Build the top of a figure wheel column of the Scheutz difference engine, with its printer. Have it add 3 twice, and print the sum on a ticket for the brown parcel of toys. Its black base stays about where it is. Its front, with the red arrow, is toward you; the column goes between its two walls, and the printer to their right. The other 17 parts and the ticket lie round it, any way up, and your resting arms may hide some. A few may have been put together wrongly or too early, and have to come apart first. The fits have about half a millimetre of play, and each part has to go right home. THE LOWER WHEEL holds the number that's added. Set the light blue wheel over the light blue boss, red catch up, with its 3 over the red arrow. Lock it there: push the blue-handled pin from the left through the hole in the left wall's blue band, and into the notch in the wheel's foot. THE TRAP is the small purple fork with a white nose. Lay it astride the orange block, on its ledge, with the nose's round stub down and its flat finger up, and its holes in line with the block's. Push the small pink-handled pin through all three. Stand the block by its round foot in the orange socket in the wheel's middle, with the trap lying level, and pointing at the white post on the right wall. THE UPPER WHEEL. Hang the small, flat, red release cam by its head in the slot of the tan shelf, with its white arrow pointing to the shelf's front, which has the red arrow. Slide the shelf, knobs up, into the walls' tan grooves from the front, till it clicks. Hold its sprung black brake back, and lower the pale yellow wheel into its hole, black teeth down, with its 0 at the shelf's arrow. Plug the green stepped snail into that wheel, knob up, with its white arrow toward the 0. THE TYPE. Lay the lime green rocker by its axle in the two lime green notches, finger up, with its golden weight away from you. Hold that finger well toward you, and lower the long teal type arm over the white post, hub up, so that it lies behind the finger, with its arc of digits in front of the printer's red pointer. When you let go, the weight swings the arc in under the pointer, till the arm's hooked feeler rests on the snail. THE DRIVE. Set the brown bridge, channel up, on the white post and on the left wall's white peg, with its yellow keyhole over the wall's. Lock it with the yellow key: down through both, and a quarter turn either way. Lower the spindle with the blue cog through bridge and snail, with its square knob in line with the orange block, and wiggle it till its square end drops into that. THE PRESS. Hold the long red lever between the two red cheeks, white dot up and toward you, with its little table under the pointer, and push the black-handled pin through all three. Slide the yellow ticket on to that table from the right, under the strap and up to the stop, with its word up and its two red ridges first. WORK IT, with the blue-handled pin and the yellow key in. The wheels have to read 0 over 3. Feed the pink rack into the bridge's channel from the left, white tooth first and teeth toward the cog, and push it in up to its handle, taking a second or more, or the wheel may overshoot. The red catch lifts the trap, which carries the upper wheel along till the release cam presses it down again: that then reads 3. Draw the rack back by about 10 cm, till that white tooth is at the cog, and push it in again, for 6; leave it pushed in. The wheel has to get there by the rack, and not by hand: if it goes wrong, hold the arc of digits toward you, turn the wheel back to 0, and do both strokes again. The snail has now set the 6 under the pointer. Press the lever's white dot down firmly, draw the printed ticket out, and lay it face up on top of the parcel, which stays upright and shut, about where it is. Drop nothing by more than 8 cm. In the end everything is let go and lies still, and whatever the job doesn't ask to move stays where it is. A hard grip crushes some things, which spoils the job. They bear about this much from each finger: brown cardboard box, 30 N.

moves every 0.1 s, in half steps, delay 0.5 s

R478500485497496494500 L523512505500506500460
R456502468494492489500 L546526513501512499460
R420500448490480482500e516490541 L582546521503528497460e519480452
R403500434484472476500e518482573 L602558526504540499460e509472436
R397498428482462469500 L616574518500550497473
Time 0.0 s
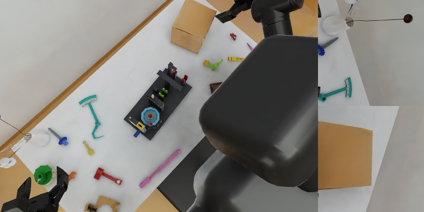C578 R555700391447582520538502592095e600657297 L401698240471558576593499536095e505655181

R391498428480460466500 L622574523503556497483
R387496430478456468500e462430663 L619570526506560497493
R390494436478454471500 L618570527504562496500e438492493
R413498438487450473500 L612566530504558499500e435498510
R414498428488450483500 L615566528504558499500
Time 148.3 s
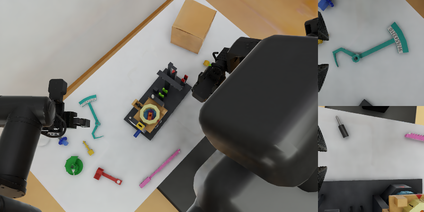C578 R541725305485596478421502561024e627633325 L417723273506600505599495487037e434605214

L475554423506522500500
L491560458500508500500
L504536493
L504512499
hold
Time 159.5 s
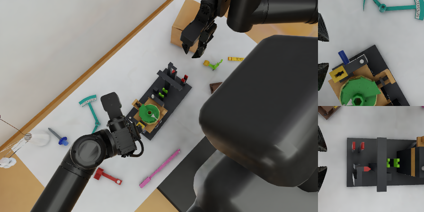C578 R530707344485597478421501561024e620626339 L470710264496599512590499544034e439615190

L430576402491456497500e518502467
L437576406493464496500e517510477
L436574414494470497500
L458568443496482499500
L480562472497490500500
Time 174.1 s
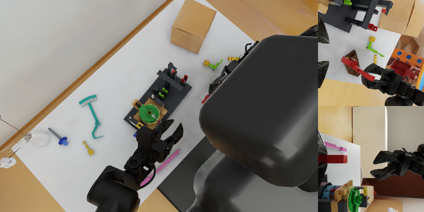C578 R550716302432513428428500569012e615645319 L520705280557545569582473450028e455628172

L552516539506506500500
L527504521e524518512
L514500503e514508500
L504502496
L507502496
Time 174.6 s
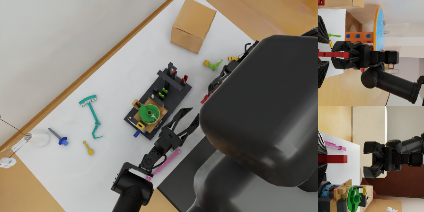C578 R550715303431513429428500570012e615646318 L538706291568513572572500431028e468645182

L506502497
L506500497
L506498497
L503498497
hold
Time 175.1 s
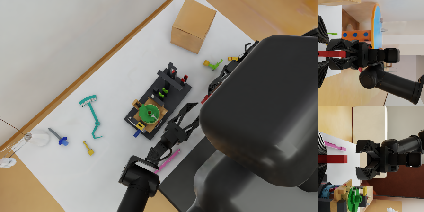C578 R550716303431513429428500570012e615646318 L540707294569512572572500431028e472649186

hold
hold
L514504514
L530508529496500501500
L524504524
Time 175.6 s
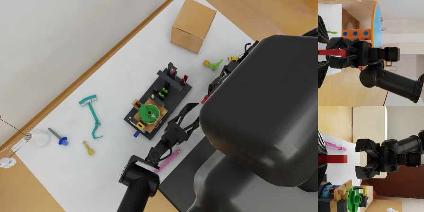C578 R550716302431513429428500570012e615646318 L541707294570512571571500430028e473650186

L519498521
L519504524
L522504524
L516506518
L510504513
L509504511
L509504511
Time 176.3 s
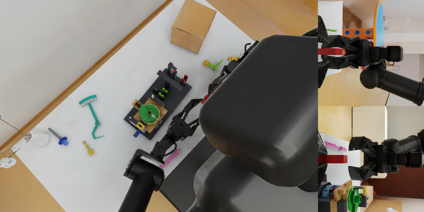C578 R550716302431513429428500570012e615646318 L547708300570514570571499430028e475652189

L510504510
L507504510
L507504510
L507502510
L506502506499498501472
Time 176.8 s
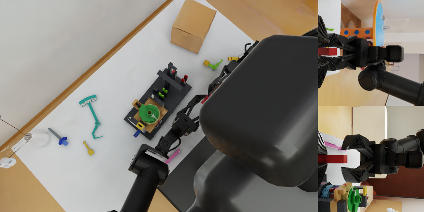C578 R550716302431513429428500570012e615646318 L550709303570514570571499430028e477653193

L503502503499498501472
L501498501500500500481
L500500500500500500489
L501500499500500500489
L501500499500500500489
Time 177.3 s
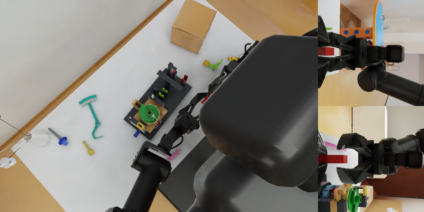C578 R550716302431513429428500570012e615646318 L552709305569515571572500430020e478654194

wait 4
R500500500500500500516
R500500500500500500516
R500500500500500500513
R500500500500500500506
hold
hold
hold
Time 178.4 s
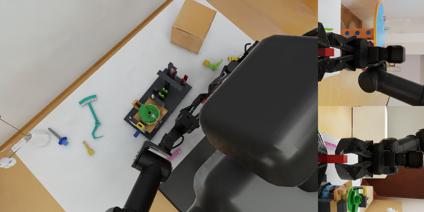C578 R550716302431513429428500570021e615646318 L552709305569515571572500430012e478654194

hold
R517496517
R535492533
R545494549 L480482478509498511490
R549494553 L460462455519496524490
R512496511511484503505 L446454437528496535490
R475500471521468507505 L444450432535494545490
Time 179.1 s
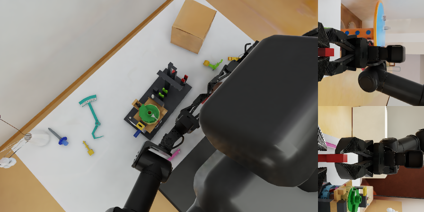C578 R552715304431512428428500569026e615646318 L552709305569515571572500430012e476653191

R464496460528452511500 L445464430538494547490
R467498462533444509500 L446482432536494546490
R466496472534440511500 L445492433536494546490e492456439
R467498477533440512500e474486533 L448496433538494547490e496458443
R467508479531442514500e464502515 L449502434536492546490
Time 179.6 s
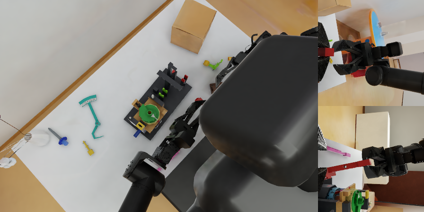C578 R557714307440517422420494560030e612645321 L542701293562517577570533436012e470646181

R463516478531446514500 L448504436536492546490
R467524482531444514500 L445508433536492546490
R472528489531442514500 L444514429535492547490
R477534489531440514500 L443532426532494545490
R479536488531440514500 L445544427529494542490
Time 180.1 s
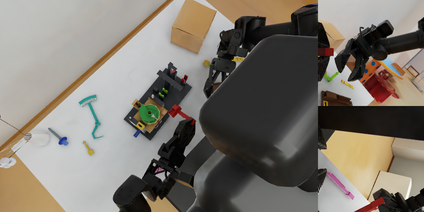C578 R552717296486539409403478505031e605641331 L528698276550513586546579461012e465634166

R480538489530440512500 L454544441520494531490
R481540490530442512500 L467536454513496518490
R481544490531442511500e432504490 L481520476507498510490
R484546488531440511500e430502486 L494510494
R486552492530440509500
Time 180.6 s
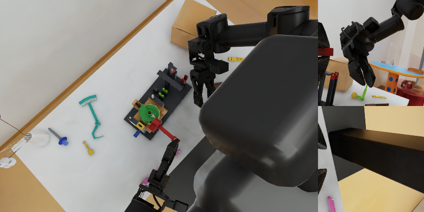C578 R548727293527565429418477448031e590644331 L513703259541501591508600495012e465628160

R487556488527444509500
R501552484516464507500
R514548483506482503500
R517528494504494499500e490500496
R507506493e494496506
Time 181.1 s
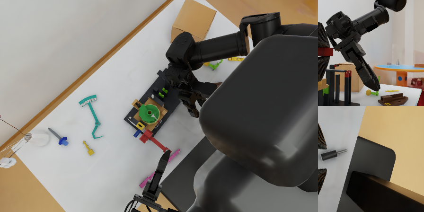C578 R546740292548583473460493409031e575647326 L509707253540499592500600501012e467629160

R499500507
R502500507
R501500504
R501500504
hold
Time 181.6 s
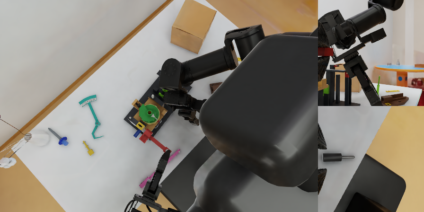C578 R547749288549586488477500403031e568649320 L509707253540499592500600501012e468629160

hold
hold
hold
R501504501500500500495
R503506500500500500495
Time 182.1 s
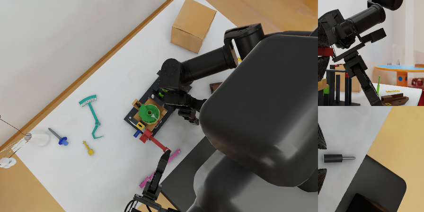C578 R547749289549587489477500403031e568649321 L509707253540499592500600501013e468629160

R504508499
R504508496
R503508494
R504508493499498501500
R504506493e492494506
R506506494e492494506
R503508506
R504508501
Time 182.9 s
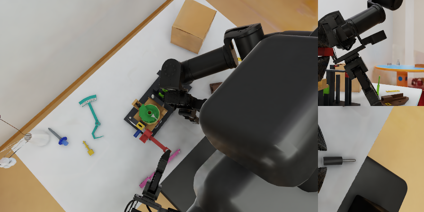C578 R548751290549587489476501403027e567648321 L509707253540499592500600501013e468629160

R503508497
R504508496
R504508496499498499500
R504506496
R503506494
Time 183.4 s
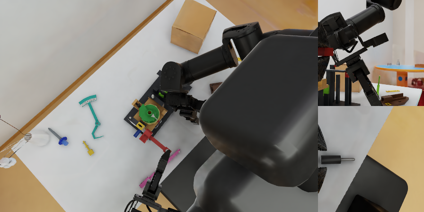C578 R549753289548587489477501403027e567648321 L509707253540499592500600501013e468629160

R501506496
R504506496
R504508496
R506508494
R504508493
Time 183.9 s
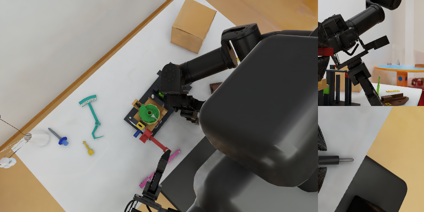C578 R550755289549587489477500403027e566648321 L509707253540499592500600501013e468629160

R504506493e494496503
R504506493e496496504
R501506501
R503508500
R503508497
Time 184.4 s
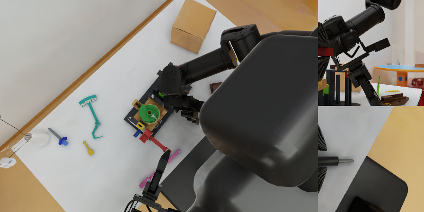C578 R551757289549587489477500403027e565648320 L509707253540499592500600501013e468629160

R504508496
R504508496
R503506494
R503504494
R501504493
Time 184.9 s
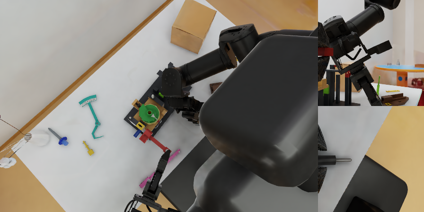C578 R552758289549587489478500403027e565648320 L509707253540499592500600501013e468629160

R503506494
R501506493
R500504494
R500504494
R501504496
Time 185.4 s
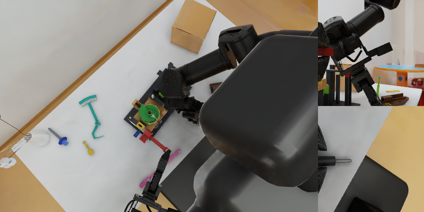C578 R552760289549587489477500403027e564648320 L509707253540499592500600501013e468629160

R501504496
R500500500
hold
R500498500
hold
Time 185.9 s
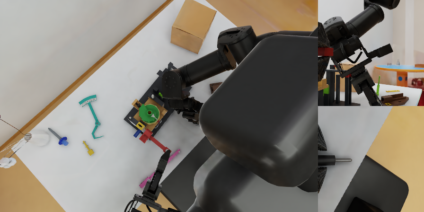C578 R552761288549587489477500403027e563648319 L509707253540499592500600501013e468629160

hold
hold
hold
R501498496
R501496493
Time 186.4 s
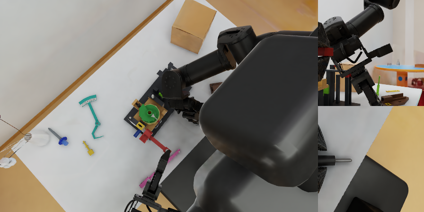C578 R553760289549586489478500403027e563648319 L509707253540499592500600501013e468629160

R501498493500500500480
R501500496500500500480
R501500496500500500485
R501500496500500500492
R503500497500500500492
R500500500500500500492
hold
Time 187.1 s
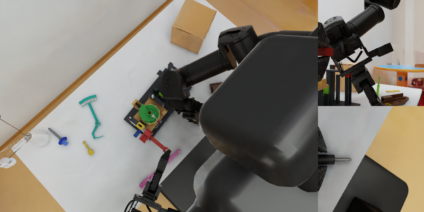C578 R552760288549587490478501402015e564648319 L509707253540499592500600501013e468629160

hold
hold
hold
R500474500
R500448500
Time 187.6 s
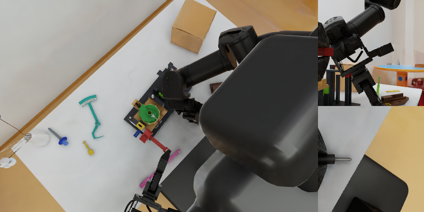C578 R553760288549587490478501402015e568648321 L509707253540499592500600501012e468630160

R527444526499526501490 L512500522
R553448551499550501490 L522500546
R565458579503562497490 L538494581
R551464577503566497490 L550494601
R527470576501568499490 L559490615
R511472575501568499490 L560492619
R494474572501568499490 L560494622
R489476567501568499490 L560496622
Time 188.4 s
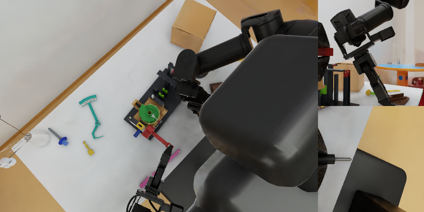C578 R558747295543587475451500413015e585643331 L513708262540501592499600499013e470634163

R484478565501568499490 L560506619e554556568
R484478563500568497490e557474496 L560512619e559554580
R479478563501566499490e555476492 L552528611
R477478558500566500490 L546538605
R476476560499566499490 L532550567
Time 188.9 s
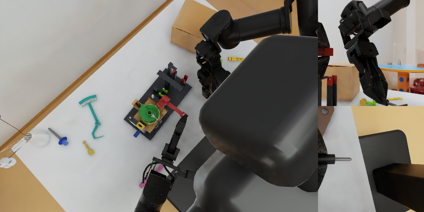C578 R557739314517587453406499465015e608632339 L530708295540500592500600500013e481648178

R474476567500568497490 L519552535
R467474571501564499490 L504538510
R466472573501558499490 L503512503
R463478542500540500490
R462484508500522500490
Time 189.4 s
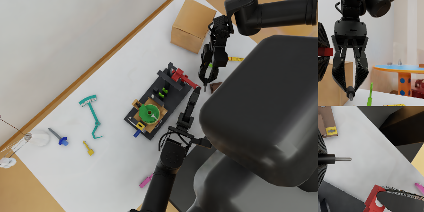C578 R549733328489586451402500521015e619626339 L541715318539498592501600502013e491658195

R477492492500508500490
R490496493
Re501508493
Re501508493
hold
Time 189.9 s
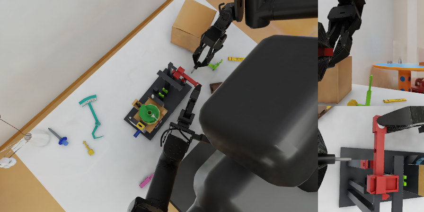C578 R539727342470587461421501561015e624622339 L542720319539499592500600501012e495660201

hold
hold
L501504501
L500510503
L500512503
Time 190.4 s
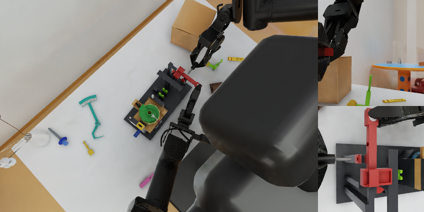C578 R538727341469587461421500562015e624622339 L542720319540499592500600501012e495660202

L499514501500498500490
L499510501
L499506501
hold
hold
hold
